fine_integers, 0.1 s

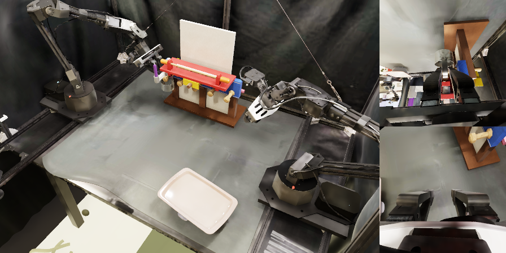R 64 -266 214, 18 55 -82, 96 -28 2, 29. L 203 172 164, -1 -61 -79, 100 -1 0, 13. Camera -682 -461 855, 64 36 -68, 49 -87 0
6431,-26609,21440,-21557,-16305,-7021,2872,20275,17165,16396,18572,18347,-6278,1294

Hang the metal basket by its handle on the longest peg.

6417,-26591,21443,-21555,-16300,-7009,2937,20377,17146,16180,18563,18348,-6311,0
